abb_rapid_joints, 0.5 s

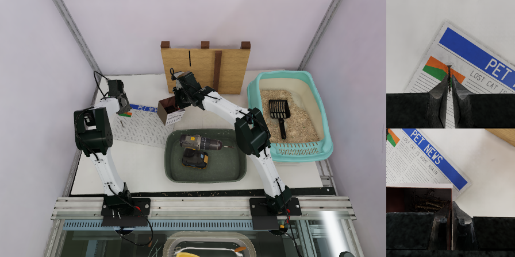R joints 39 133 115 -23 -6 14, 455 104 120, 52 56 -65, 55 -79 -25, 3. L joints 7 118 78 -12 -10 -11, 485 386 40, 59 23 -77, 36 -93 -1, 5. Camera -177 -3 949, 51 3 -86, 0 -100 -3
T_ROB_R: MoveAbsJ [39.3,132.7,115.0,-22.8,-6.4,14.2], vmax, fine, tool0;
T_ROB_R: g_MoveTo 2.8;
T_ROB_L: MoveAbsJ [6.5,117.8,77.5,-11.5,-9.7,-10.6], vmax, fine, tool0;
T_ROB_L: g_MoveTo 4.7;

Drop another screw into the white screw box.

T_ROB_R: g_MoveTo 0.0;
T_ROB_L: MoveAbsJ [2.6,102.0,72.2,-14.5,4.5,9.5], vmax, fine, tool0;
T_ROB_L: g_MoveTo 0.0;
